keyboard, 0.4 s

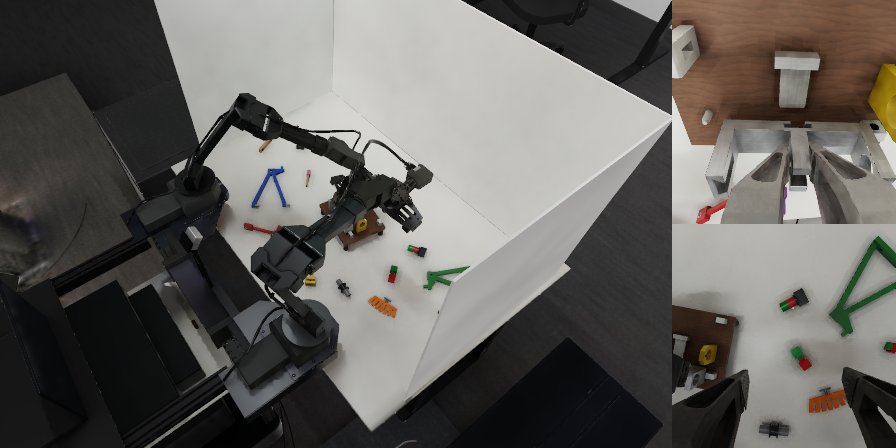R 170 960 711, 30 91 28, 63 3 -78, 67. L 16 1144 862, -21 97 -12, 46 -1 -89, 12. Camera 1231, 0 81 58, 100 0 0

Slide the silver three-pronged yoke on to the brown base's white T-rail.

L> a1 f1 x12
